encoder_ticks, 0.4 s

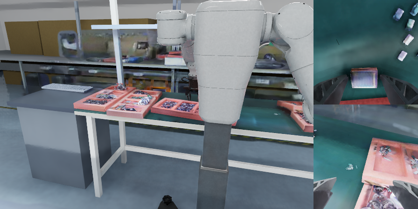R joints -111 -67 138 -113 -3 38 69, 356 -418 166, 74 28 -61, 36 -93 0, 79. L joints 174 87 -105 -53 -158 42 1, 518 164 12, 3 -1 -100, -24 -97 0, 46. Camera -859 0 464, 91 28 -32, 29 -96 0
782,1291,3616,765,2017,2481,2835,79,4022,3032,852,1443,252,2523,2065,46

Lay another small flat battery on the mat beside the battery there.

782,1291,3616,765,2017,2481,2835,79,4000,3028,853,1422,248,2526,2066,45
